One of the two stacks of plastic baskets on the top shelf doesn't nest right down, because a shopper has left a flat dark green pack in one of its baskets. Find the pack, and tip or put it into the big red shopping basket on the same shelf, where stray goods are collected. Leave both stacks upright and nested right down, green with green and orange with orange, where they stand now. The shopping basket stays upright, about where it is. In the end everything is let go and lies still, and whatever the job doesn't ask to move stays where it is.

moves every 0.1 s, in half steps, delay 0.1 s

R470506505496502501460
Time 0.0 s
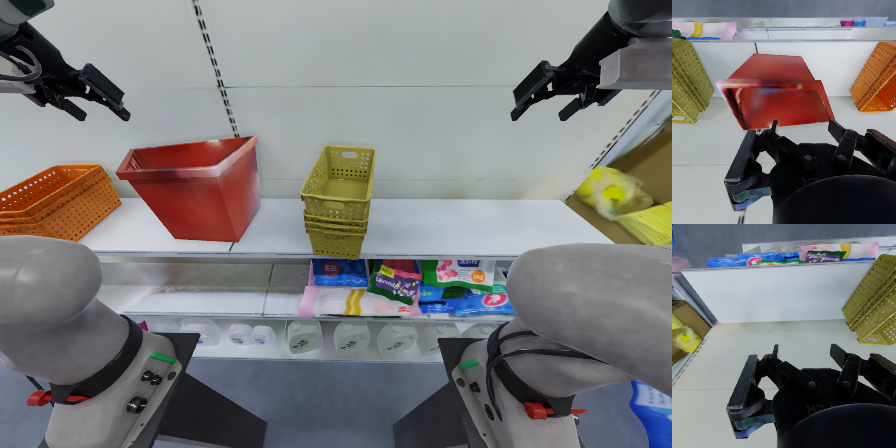C544 R597546366502588547400500504088e579503218 L380545371499588547400499501088e394503221

R442510507494504500460
R414514511490504501460
R420514511490504503466
R416514512489504505481
R412514513487504506491
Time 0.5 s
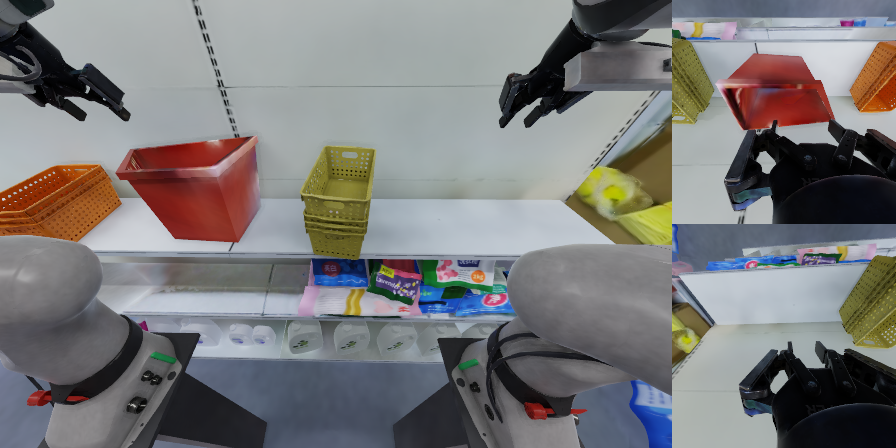C544 R587548367504590544400502506036e579502219 L380545371499588547400499501088e394503221

R402512514487506506500
R418506512489504505500
R417504514487506506500
R412504513487506506500
R400506515485506506500
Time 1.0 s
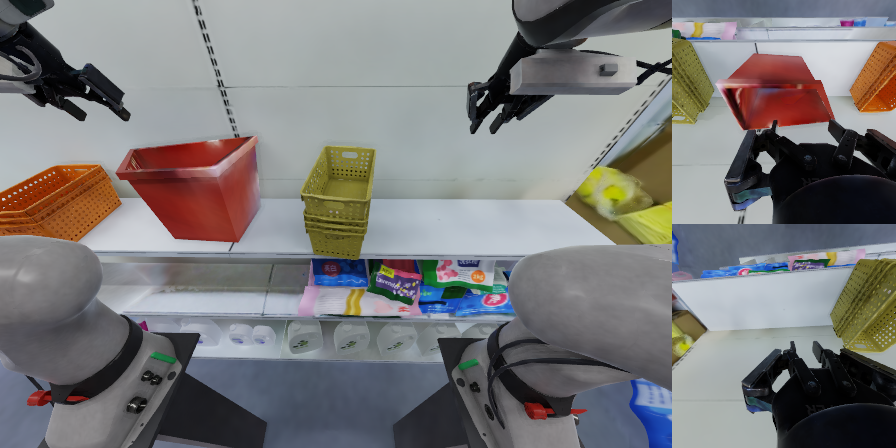C544 R574551369505592539400501508036e578498223 L380545371499588547400499501088e394503221

R417504514487504506500
R413506515487504506500
R410506514485506506500
R398508513485506506500
R414504511487506506500
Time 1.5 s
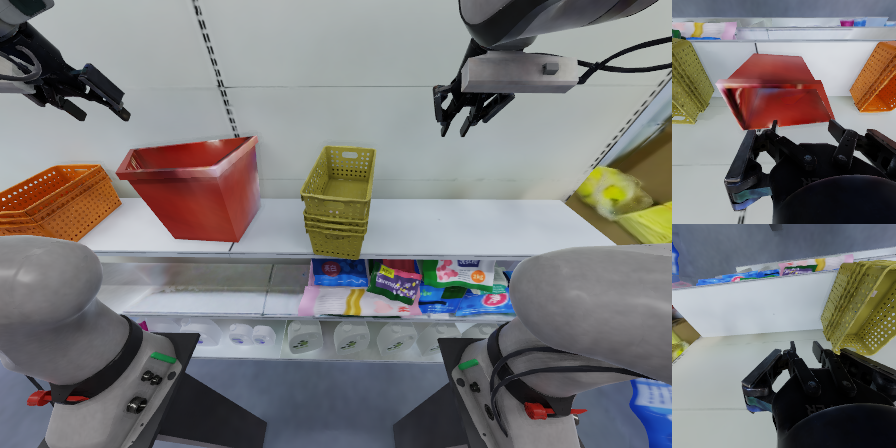C544 R560554371505594534401501511036e577493230 L380545371499588547400499501088e394503221

R412506513487506506500
R408508512485506506500
R398508513485506506500
R414506511487504506500
R412506511485504506500
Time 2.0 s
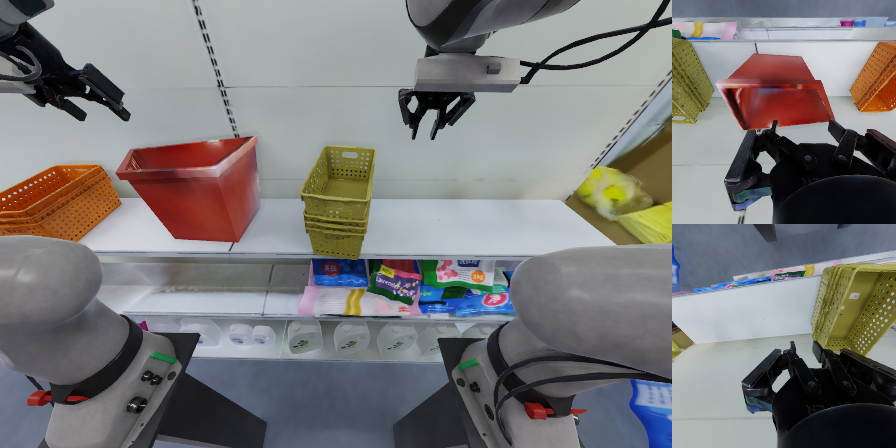C544 R545556373505596528401502514036e575487239 L380545371499588547400499501088e394503221

R407508511485506506500
R401508510483506507500
R413506509485506506500
R419506509487506506500
R430504510487506506500
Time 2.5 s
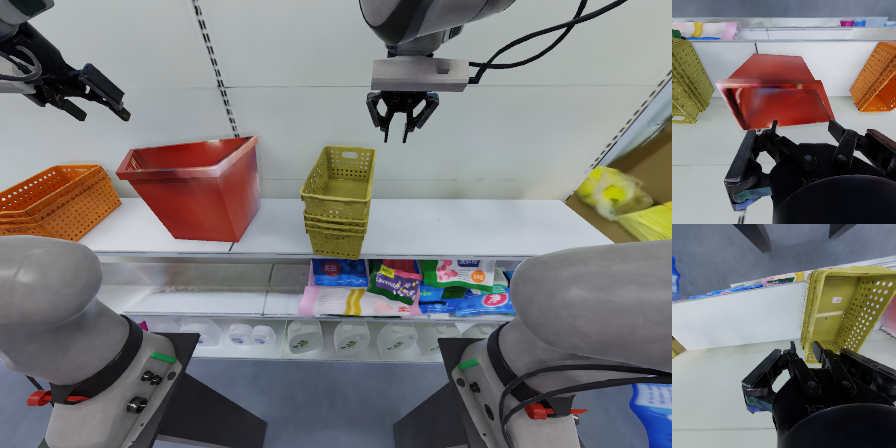C544 R531558375505597523401502515036e573483248 L380545371499588547400499501088e394503221

R438502508489506505500
R445500506489504505500
R456498505491504505500
R461498503492504502500
R467496501492504502500
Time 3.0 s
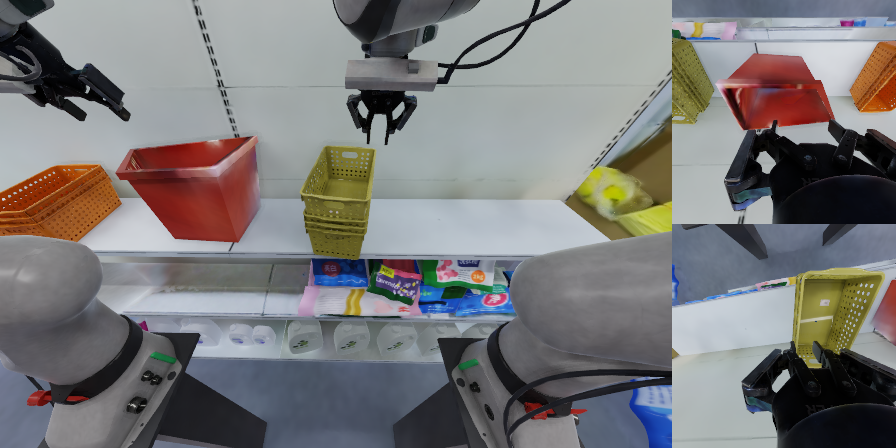C544 R522560376504598519401501516036e571481256 L380545371499588547400499501088e394503221

R469496501492504502500
R471496502494506502500
R472496504494506502500
R478496504494504502500
R485496505496504501500
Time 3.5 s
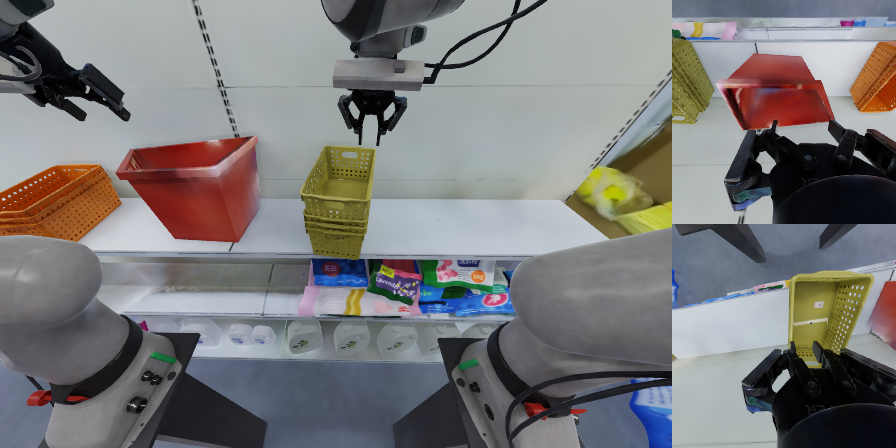C544 R518560376504599517402501517036e571480259 L380545371499588547400499501088e394503221

R490494503
R492494502
R494494502
R494492502
R494494502
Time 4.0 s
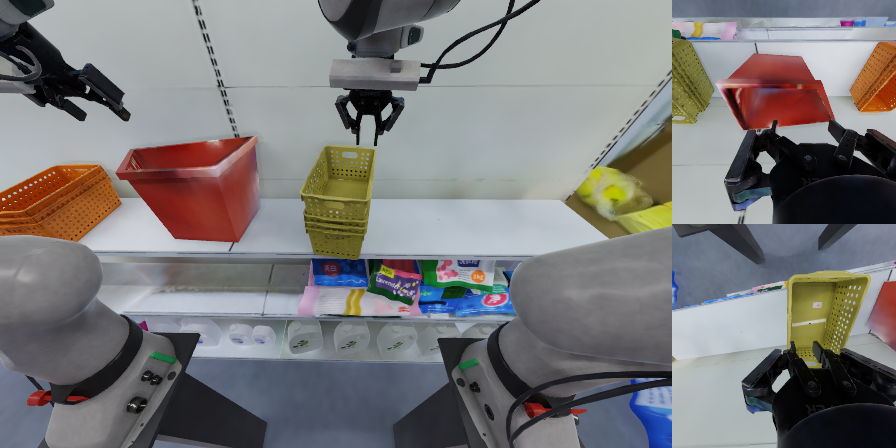C544 R517560376503599516402500518036e571480260 L380545371499588547400499501088e394503221

R496496501
hold
hold
hold
hold
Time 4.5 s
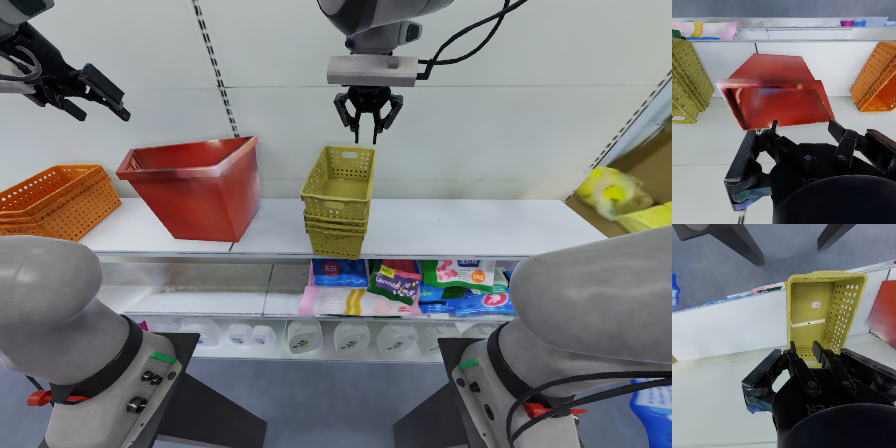C544 R516560377504599515402501519036e570479261 L380545371499588547400499501088e394503221

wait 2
R510526507502500506500
R522552517505500511500
R532576524506498515500
R536592525508496514500
R533590521508494512500
R526578517507494510500
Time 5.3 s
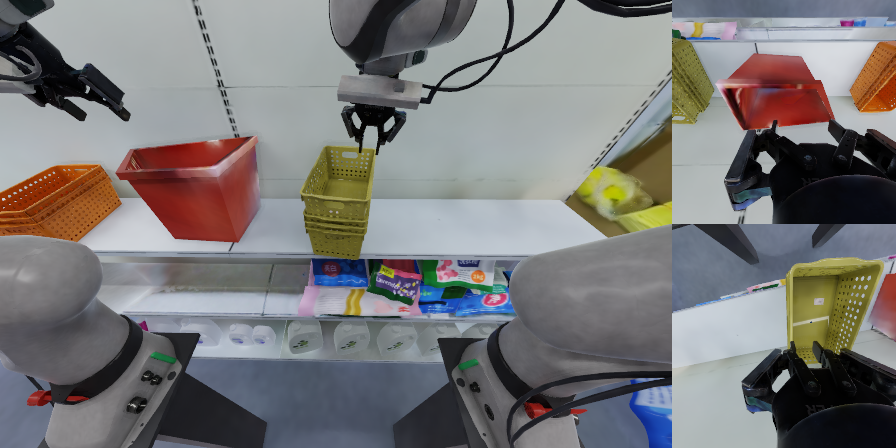C544 R519569380498599517402495521036e571479263 L380545371499588547400499501088e394503221

R518558511507494508500
R510546507506494507500
R506538505506494505500
R503534503506494505500
R501530504506494505500
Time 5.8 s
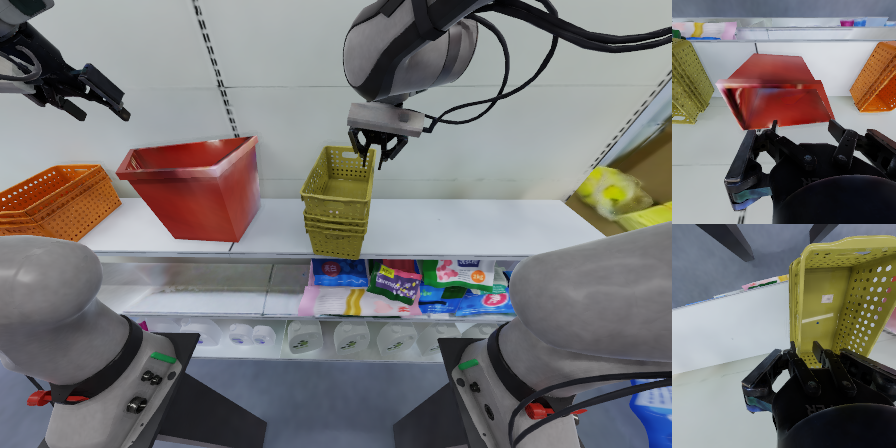C544 R522579382495598518403492522036e571479266 L380545371499588547400499501088e394503221

R499530502505492503500
R499528502505492503500
R498528501505492503500
R498528501505492503500
R500522500505492503500
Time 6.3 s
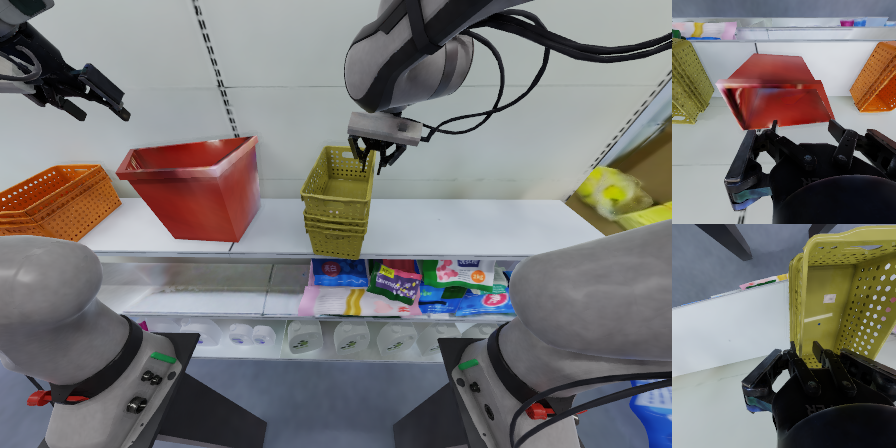C544 R522583382494598518403490522036e571478268 L380545371499588547400499501088e394503221

R500516500504494501500
R502510499504494501500
R502508499504494501500
R502506499504494501500
R502506499504494501500
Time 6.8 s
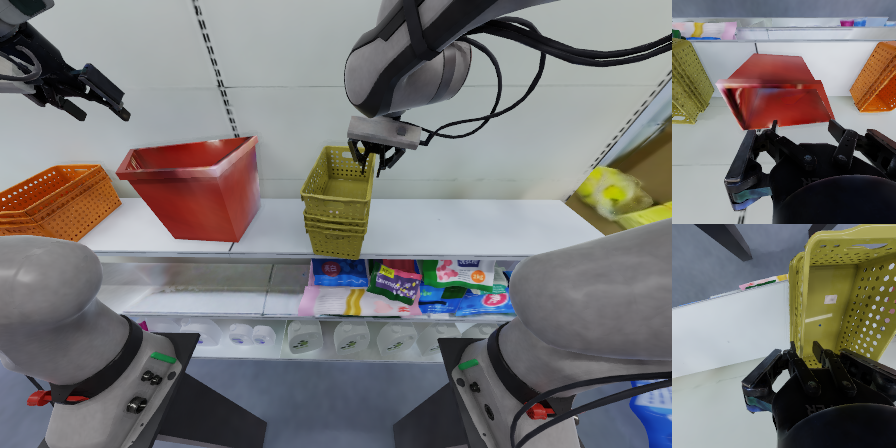C544 R521585382494598518403490521036e571478269 L380545371499588547400499501088e394503221

R502506499504494501500
R501506498
R501502498
hold
R499496496
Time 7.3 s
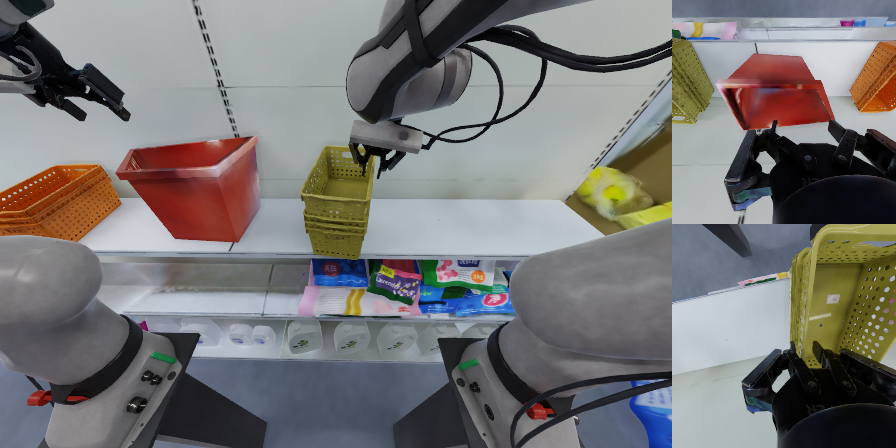C544 R522586382494598520402490519036e571478269 L380545371499588547400499501088e394503221

R499496496
R499496498
R501496498
R502496499
R502496499
R502496499500500500464 L500500500500500500460
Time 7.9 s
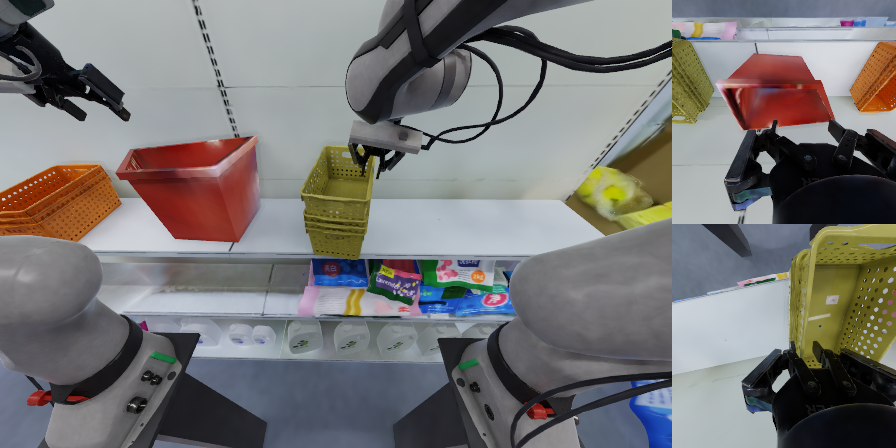C544 R521586382493598520402490518036e571478269 L380545371499588547400499501088e394503221

R502496499500500500464 L500500500500500500460
R502496499500500500466 L500500500500500500460
R502498499500500500481 L500500500500500500464
L500500500500500500479
R503504497 L500500500500500500489
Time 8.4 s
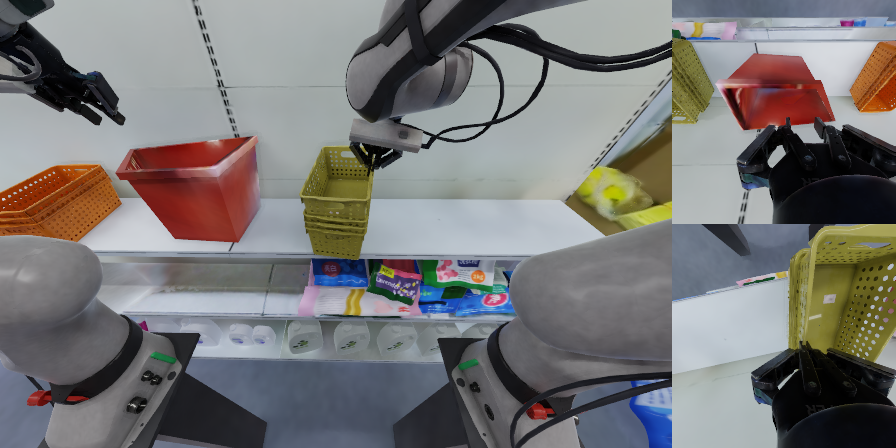C544 R521585383493598520402489518004e571478268 L380545371499588547400499501042e395503221

R505506496
R505506496
R505506496
R503506497
R503506497
R503506497
R503504497
R501486498500500506497 L528508504498502501500
R499468498500500513497 L557514508494502500500
R498450499501500516497 L585522513492504500500
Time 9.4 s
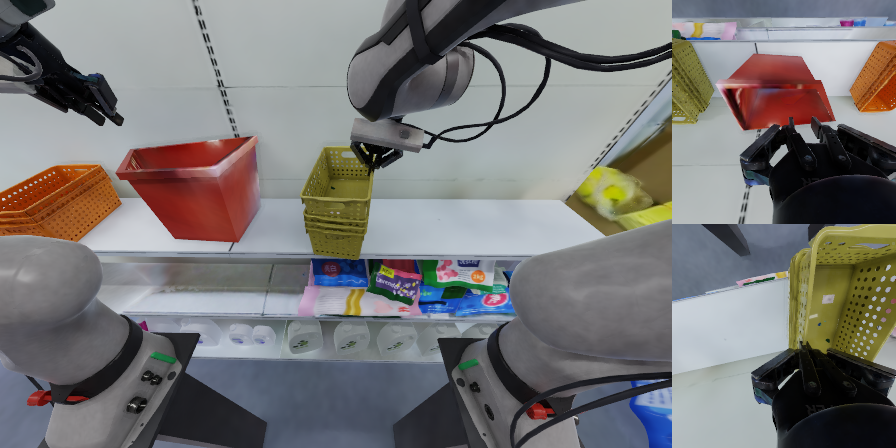C544 R522585382491598519403487518004e571478267 L382546371499588547400498501036e394503222

R496448499502500514497 L579520512493504498500
R492426502505500511497 L586522515491504496500
R488410503504500507497 L588522516491504496500
R487396506504500505497 L597522517491504496500
R484406509504500505497 L580514518493502496500
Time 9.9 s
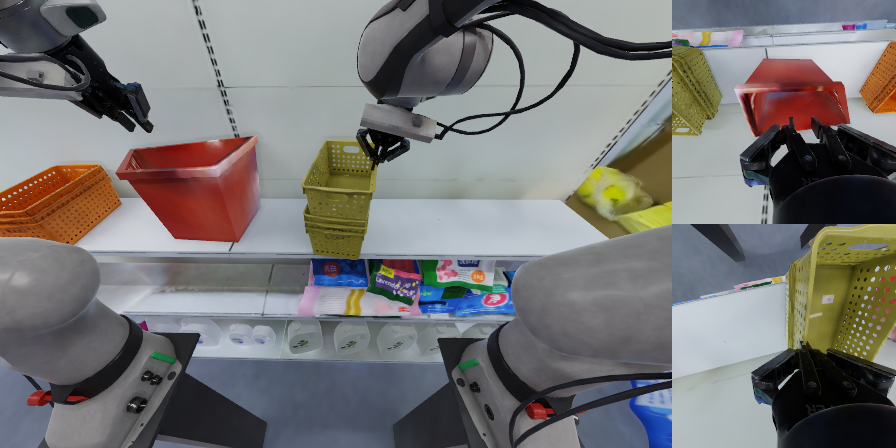C544 R523577381486597518403483518003e574479263 L396551372499591542400496505036e394500224

R495416506504500505497 L583512519494502495500
R506428500 L588512522492502494500
R518434497 L599514523492502494500
R512442499 L583510521493502496500
R529450500 L586512523493502496500
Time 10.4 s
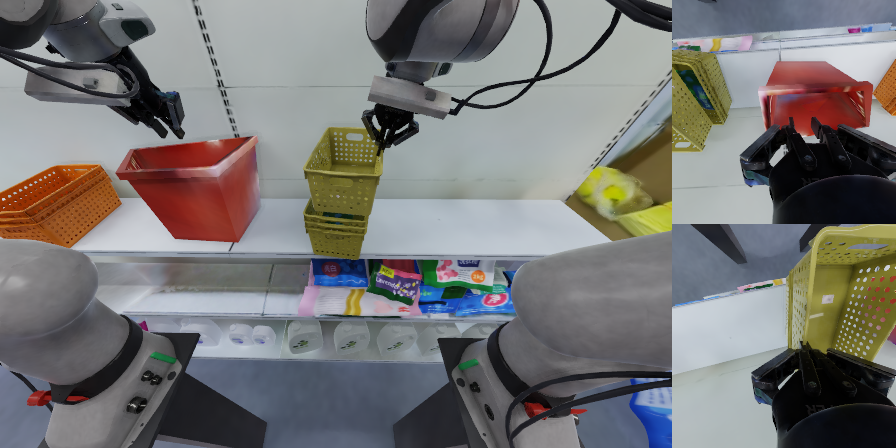C544 R527568379485597517403482518003e575480257 L411555374499592538400496507036e393495230

R544460502 L590512524491504496500
R563468500503502503497 L601514525490504495500
R552474501 L585510521492502494500
R559476502 L588512522492502494500
R568478503 L592514521490502495500
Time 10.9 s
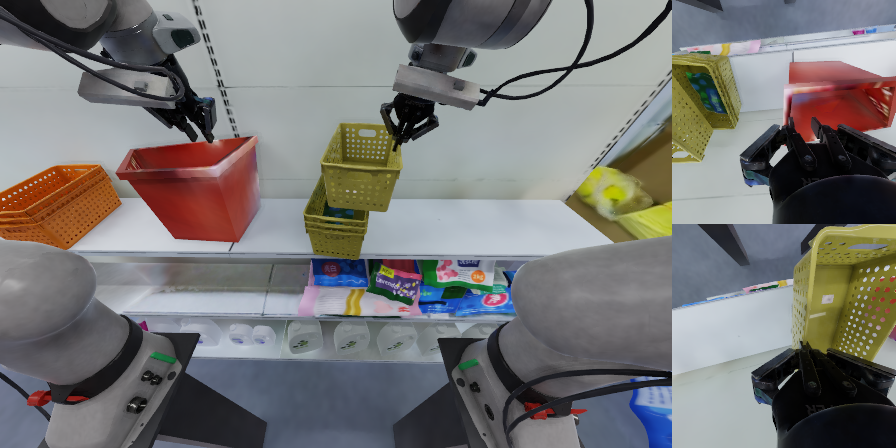C544 R536566378484597516403481518003e577481253 L424558376499594534401496509036e394490238

R581478505506502500497 L602516522490504495500
R569476507506502500497 L587512520492502494500
R573476506506502500497 L592514521492502494500
R577476507506502498497 L594516521490502495500
R587476506505502496497 L604518520490504495500
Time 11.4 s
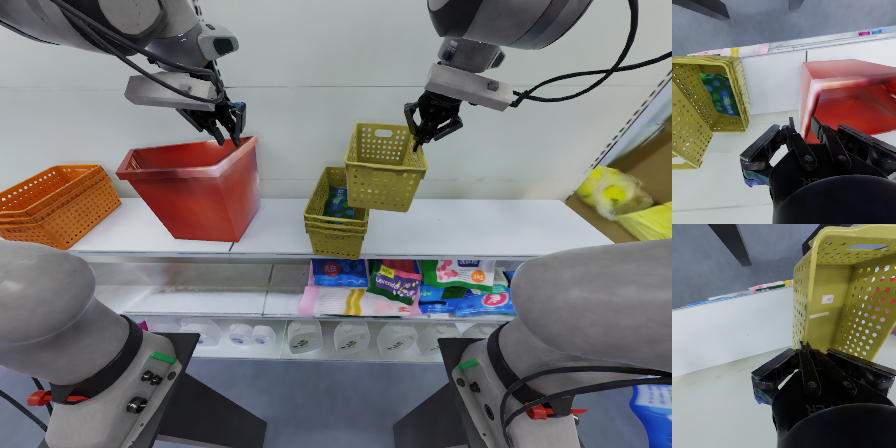C544 R548566378482597515404479518003e578482251 L437561378500595530401496512036e396485246

R573478508507504496497 L589514518490502495500
R579478506507504494497 L591514519490502495500
R583478507507504494497 L595516520490502495500
R595478505506502492497 L604518520490502495500
R581476505506502492497 L587514518490502495500
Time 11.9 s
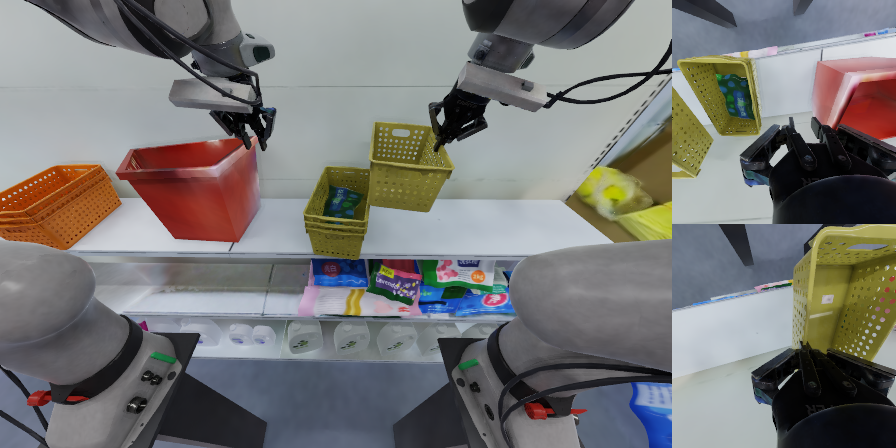C544 R560566377480597516404478518003e579482249 L452565380501597526401497515036e399481257

R583476507506502492497 L587514520491502496500
R585478506506504492497 L588516522491502496500
R592478507506504492497 L590516524491502498500
R581478505506504492497 L576514524492502500500
R558478506504502493497 L567512524494502502500
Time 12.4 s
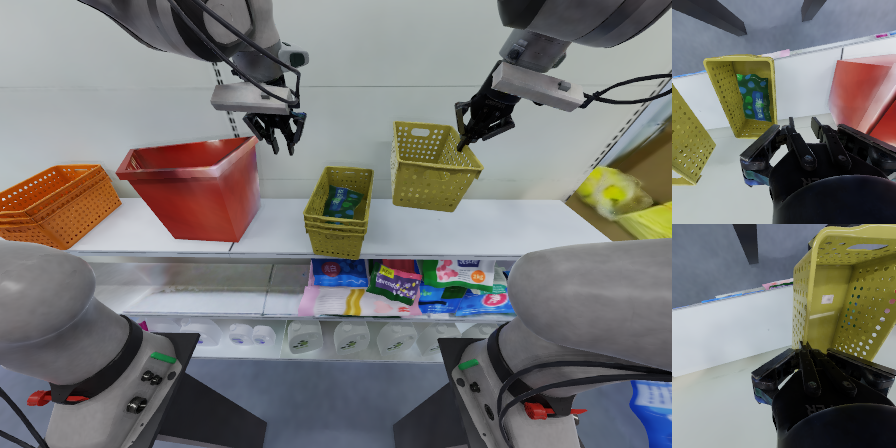C544 R575566377480597516404478518003e580483248 L469569381504598519402500518036e402479270

R535478506504502493497 L557510525
R521476506504502493497 L549506523495500504500
R517476508504502493497 L542504521
R517476509504504493497 L535502519
R517476509506504492497 L528502517
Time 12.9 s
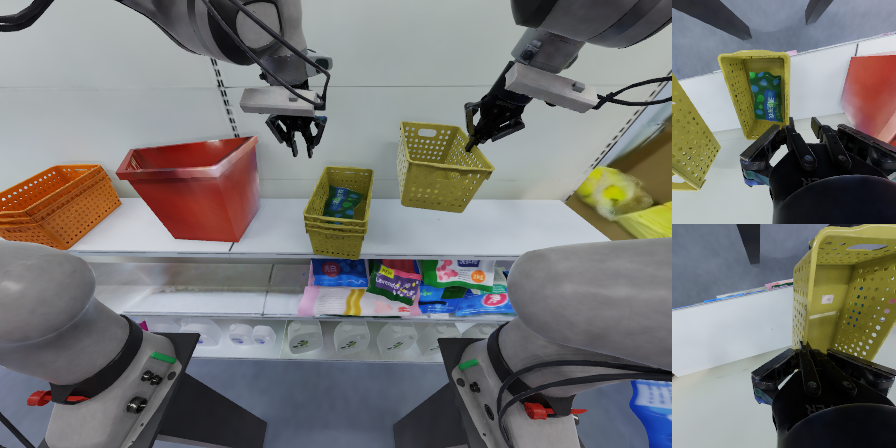C544 R578566377480597516404478517003e580483248 L479571383504599517402501519036e404478280

R517476509504504493497 L521500515497500503500
R513480509505504494497 L518500513
R506488507 L517498514
R501496504 L518498513
L514498511
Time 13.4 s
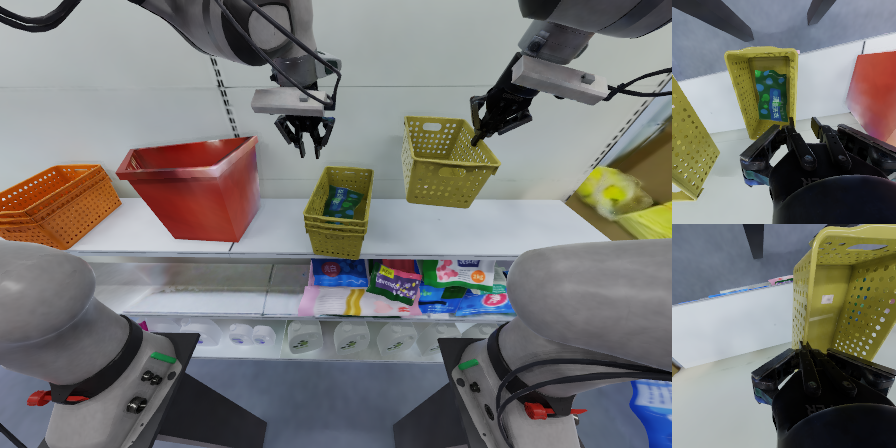C544 R580562378483597519404480517003e579483246 L482572384505599515402502520036e405478284

R499504502 L509498510
R499504502 L503496510
R501504502 L501496510
R501504502 L498494509
R501504502 L498494509
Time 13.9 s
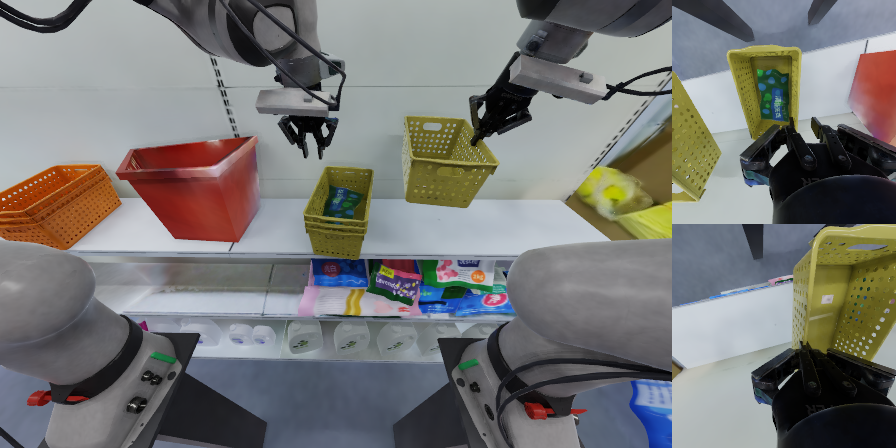C544 R580562378484597519404480518003e579483246 L483573384504599515402501520036e405478286

R501504502 L500496508
L502498506
R501504502
hold
hold
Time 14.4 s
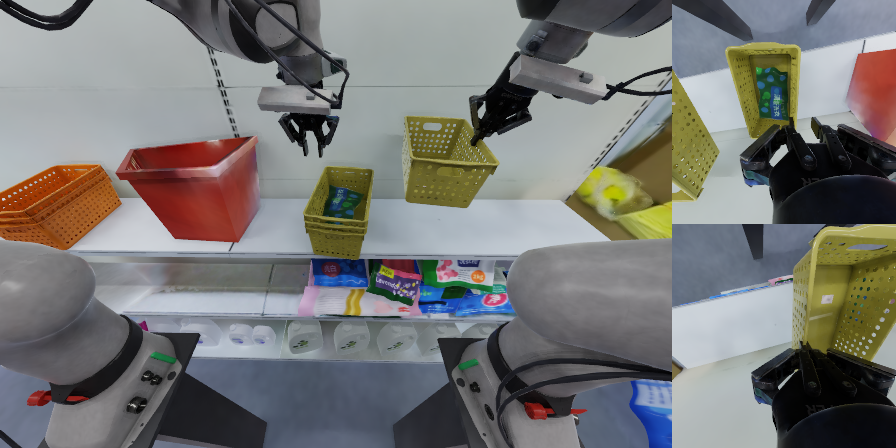C544 R580562378484597519404480518003e579483246 L484572385503599515402500519036e406478287

hold
hold
hold
hold
hold
hold
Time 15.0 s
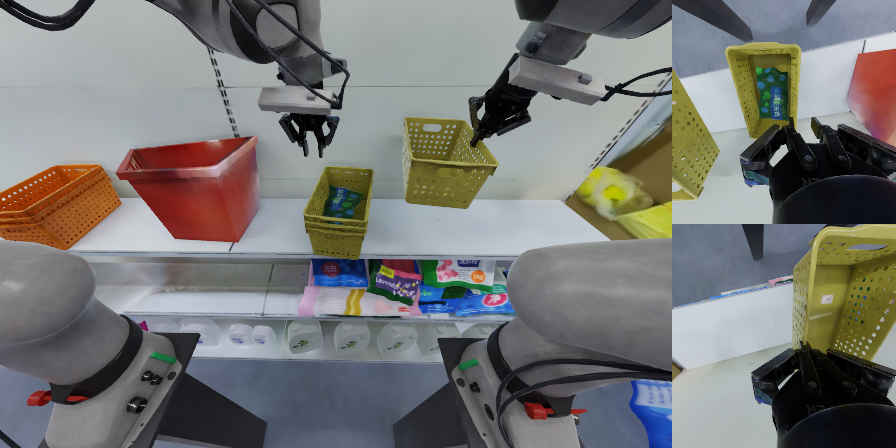C544 R580563378484597518404480518003e579483247 L484572385503599515402500519036e406478287

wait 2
L495526489495500497500
L492556481492500494500
L492582471489500491500
L495600468487500485500
L496608466487500483500
L497598470489502482500
L500596477492502486500
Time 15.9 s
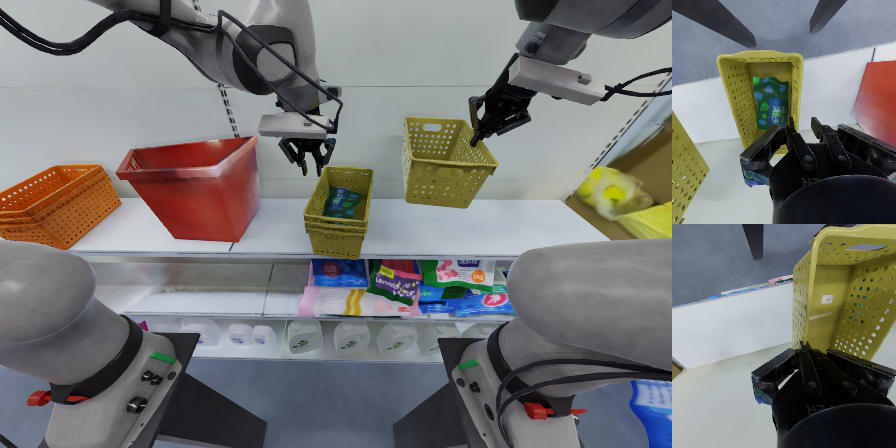C544 R580563378484597519404480519003e579483247 L482588380506599509402504518036e406479290

L504596484495502489500
L505572490495502491500
L510570493496502493500
L511564495498502494500
L510562497
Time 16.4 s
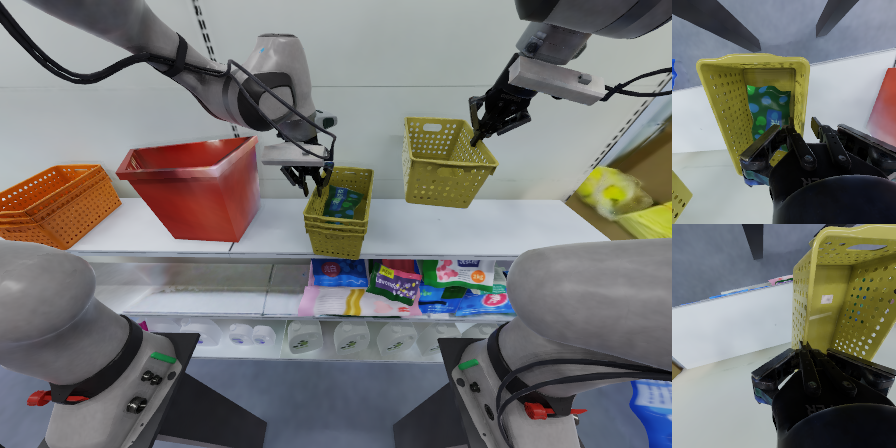C544 R580563378484597519404480519003e579483247 L482601379510599505402509518036e407480297

L505550496
L505546494
L505540494
L505536494
L505534494
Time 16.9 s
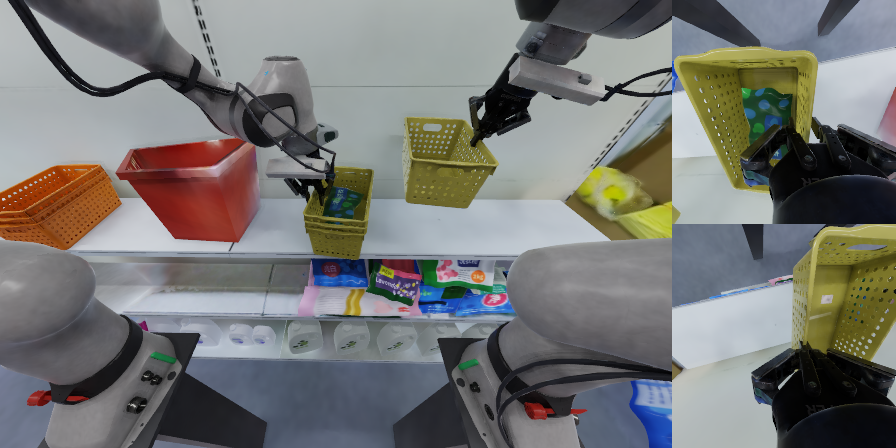C544 R580563378484597519404480519003e579483247 L483608379510599505402509519036e407481302

L503532495
L503532495
L503532495
L501532496
L501526496
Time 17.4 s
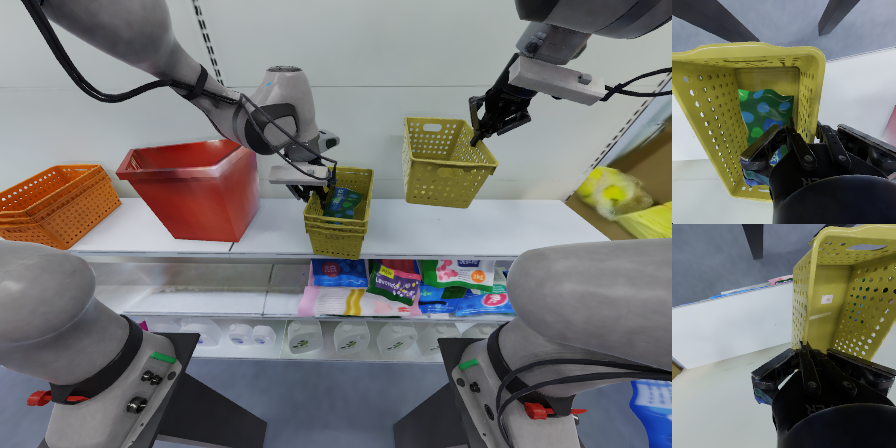C544 R580563378484597519404480519003e579483247 L484612379510599505402509519036e408482306

L499520496
L499514496
L499512496
L499512496
L499512496
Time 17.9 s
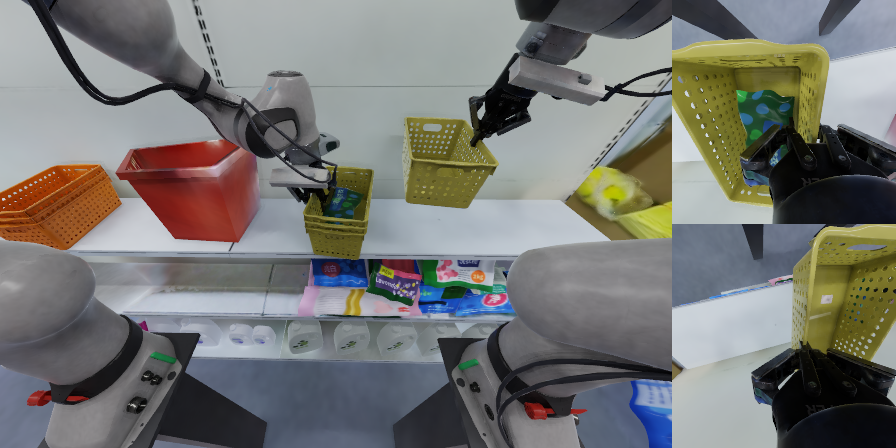C544 R580563378484597519404480519003e579483247 L484613379511599505402509519036e408483307

L498510494
L498508494
L498506494
L496504495
L496504495
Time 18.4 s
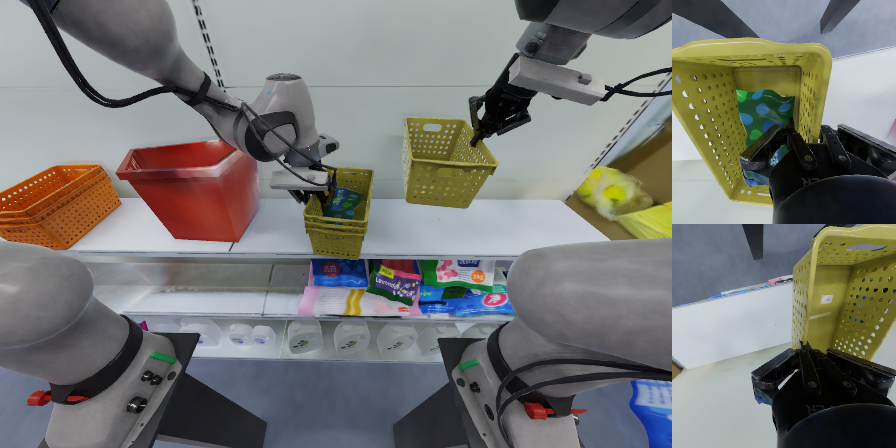C544 R580563378484597519404480519003e579483247 L484614379511599506402510519036e408483307

L496504495
L496504495
L496502495
L496502495
L496502495
L496502495
L496502495
L497502497
L497502497
L497502497
L497502497
L497502497
L497502497
L497502497
L499502496
L499502496
L499502496500500500464
L499502496500500500464
L497502497500500500465
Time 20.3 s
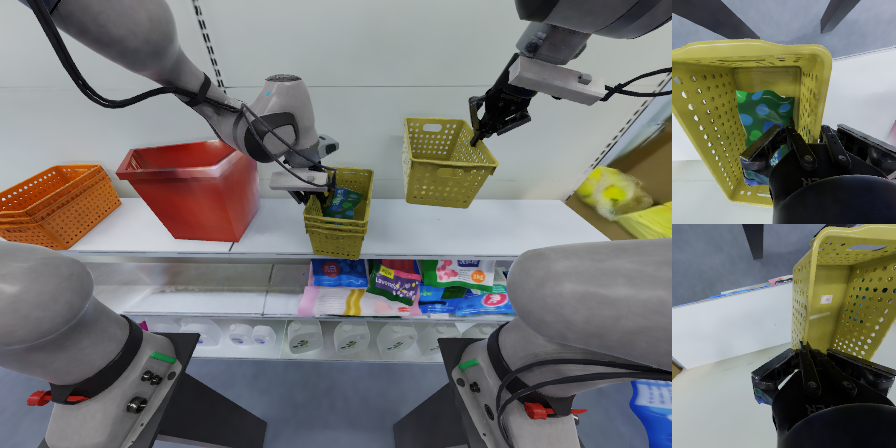C544 R580563378484597519404480518003e579483247 L485614378512599507402510519021e408483307

L493502498498500501480
L496498501498500501489
L496498501498500501489
L496498501498500501489
L496498501
L496498501
L496498501
L496498501
L496472501497500488490
L496446499495500474490
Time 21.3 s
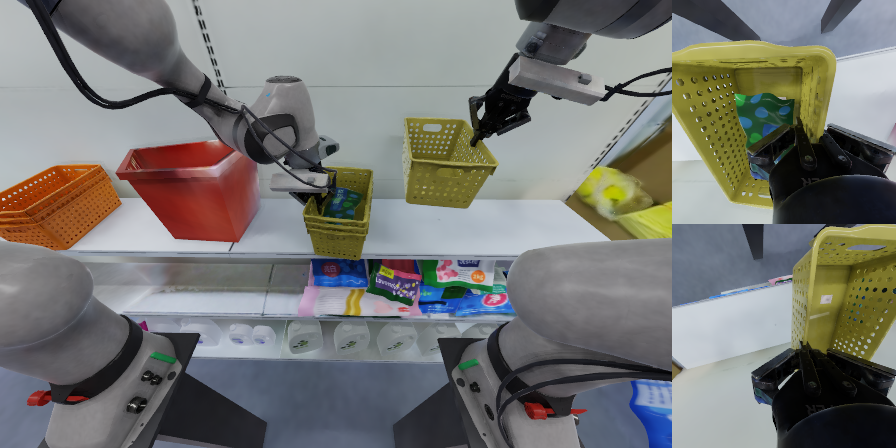C544 R580563378484597519404480518003e579483247 L484615378512599506402511518011e408482305

L482410489491494476490
L465378481492490481491
L451346477490478493491
L467358487496482495491
L471342492496476495491
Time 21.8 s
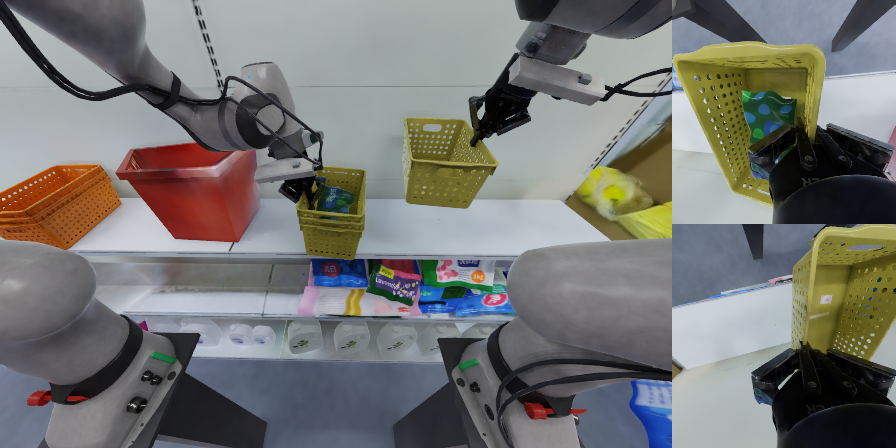C544 R580563378484597519404480518003e579483247 L479607373520598494402521508009e406480297

L474332491491468492492
L487358498493474492492
L487346500491470490492
L494332500488464487492
L506354505491472484492
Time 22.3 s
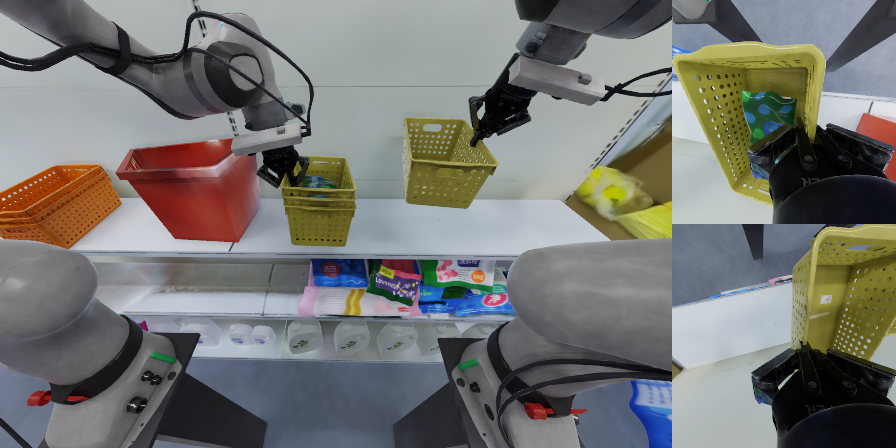C544 R580563378484597519404480518003e579483247 L470591367518598487402516489009e404478281

L504340505489470482492
L502328501486466481492
L509350504491474482492
L506338505492472479492
L507328502489468476492
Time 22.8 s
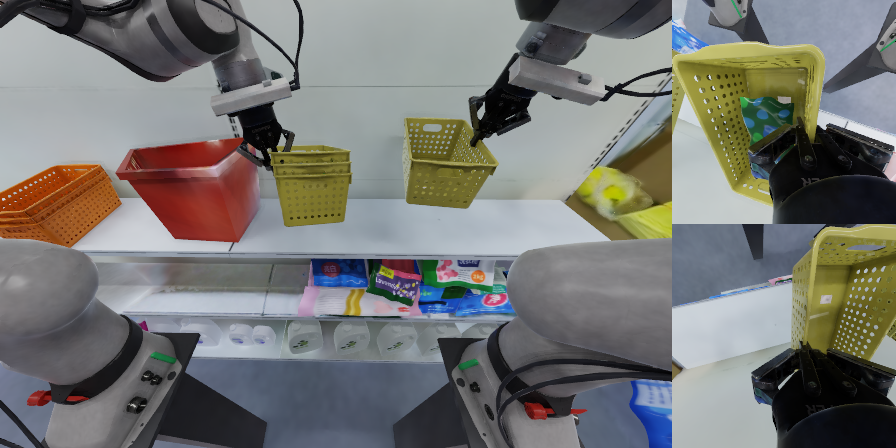C544 R580563378484597519404480518003e579483247 L464574364523595478407514465008e402478273

L511350503491474478492
L507338504491472478492
L507340504490468474492
L505334503485462471492
L510360507495472474492
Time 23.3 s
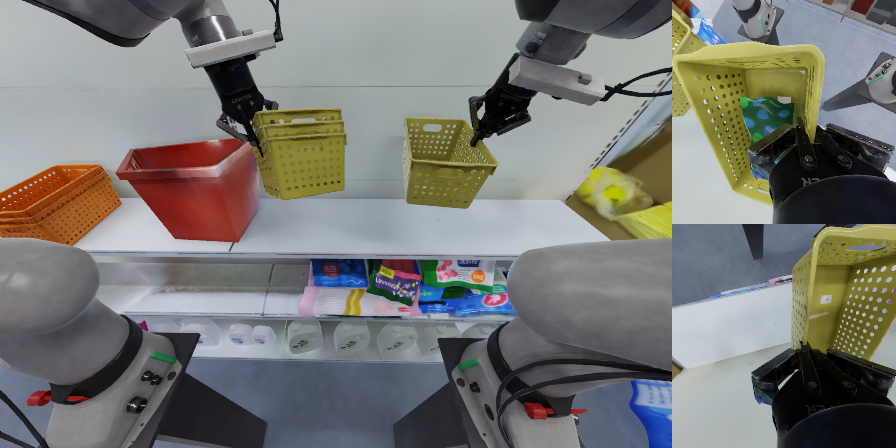C544 R580563378484597519404480518003e579483247 L460559362532591472417513446008e400478269

L507372508494472473492
L509380508493468471492
L507380508490462465492
L500378513489458464492
L496380514491456463492
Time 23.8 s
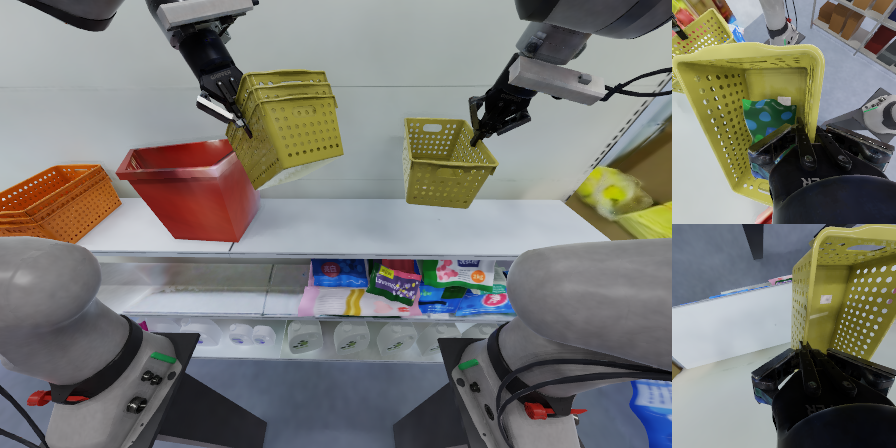C544 R580563378484597519404480518003e579483247 L457549362546584470433511427008e399479266

L493382512493456462492
L493386512495456460492
L491390513496456459492
L488392516498456459492
L484392517498454459492
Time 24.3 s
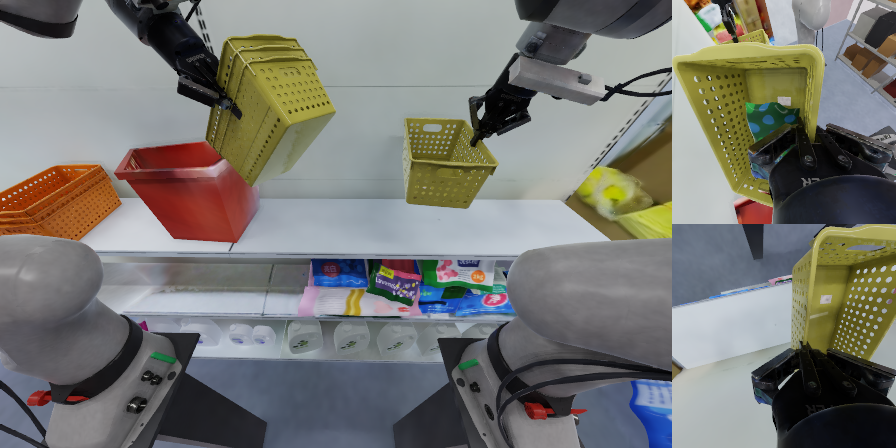C544 R580563378484597519404480518003e579483247 L452539366568570478461509408008e398480262

L481392522501454460492
L480392525505454459492
L478392531509452458492
L477388534510452457492
L473384537514452456492
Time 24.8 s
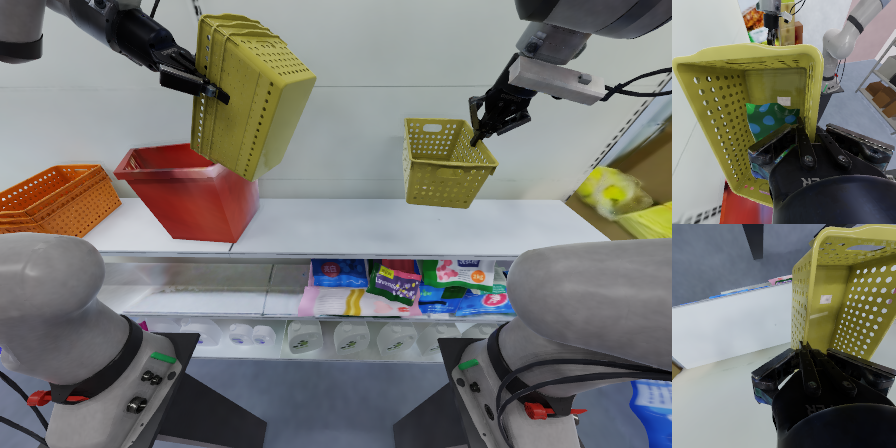C544 R580563378484597519404480518003e579483247 L446534370583555495491505401008e398482255

L471380538516452456492
L464382533518456453492
L457386529519460453492
L445398518520472446492
L437406512520480442492
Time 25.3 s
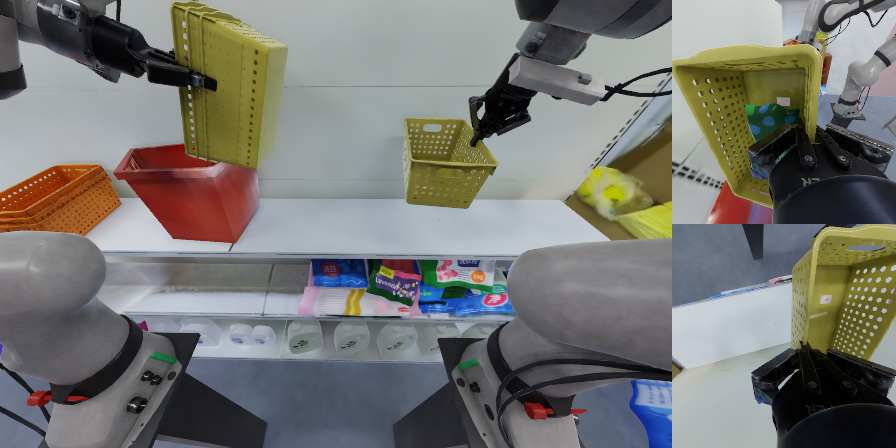C544 R580563378484597519404480518003e579483247 L439529375591538514515502401008e399484249

L428410509523488437492
L421408509525492434492
L416410512524494433492
L409412518524494433492
L411416524525494436492
